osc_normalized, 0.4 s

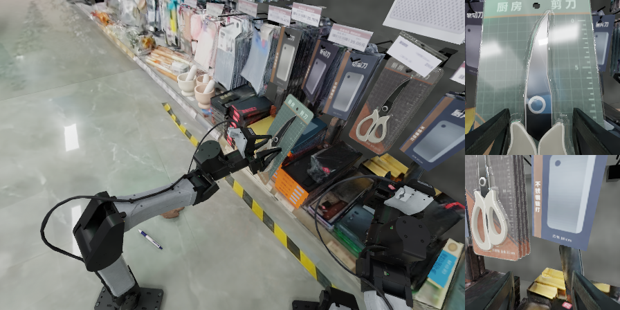R 237 -415 405, 84 -48 23, -50 -87 0, 50. L 338 -99 411, 40 -87 27, -91 -42 1, 54. Camera -114 -3 821, 70 3 -72, 7 -100 3

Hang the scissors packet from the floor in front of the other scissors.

[-0.033, 0.167, 0.084, 0.019, -0.057, 0.275, -0.02, 0.077, -0.217, 0.127, -0.180, -0.094, -0.014, -0.02]
